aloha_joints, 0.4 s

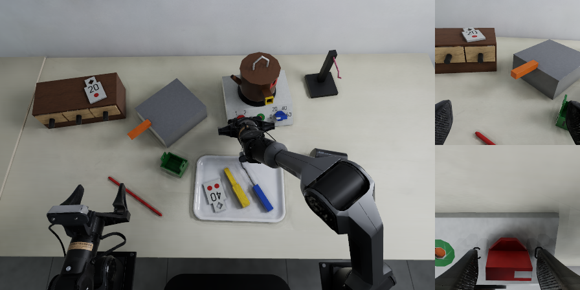R joints 48 125 -73 -77 21 -79, 447 -34 45, 69 12 -71, -16 99 1, 51. L joints 2 1 0 -8 20 6, 178 309 175, 96 5 -27, 6 -100 3, 98. Camera 0 -1 855, 41 5 -91, 5 -100 -3
[0.043, 0.024, 0.008, -0.132, 0.346, 0.100, 1.00, 0.830, 2.177, -1.279, -1.341, 0.362, -1.387, 0.52]

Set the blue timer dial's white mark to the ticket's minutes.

[0.043, 0.024, 0.008, -0.132, 0.346, 0.100, 1.00, 0.860, 2.073, -1.189, -1.279, 0.382, -1.417, 0.53]
